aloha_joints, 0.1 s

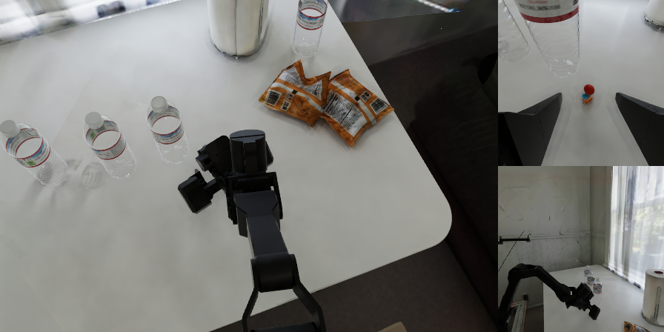R joints -14 116 67 5 -21 -20, 506 -65 44, 74 19 -65, 25 -97 1, 67. Camera 141 8 815, 39 -16 -91, -36 -93 1
[-0.250, 2.029, 1.172, 0.088, -0.371, -0.350, 0.78]

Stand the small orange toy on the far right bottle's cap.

[-0.244, 2.065, 1.193, 0.108, -0.371, -0.341, 0.69]
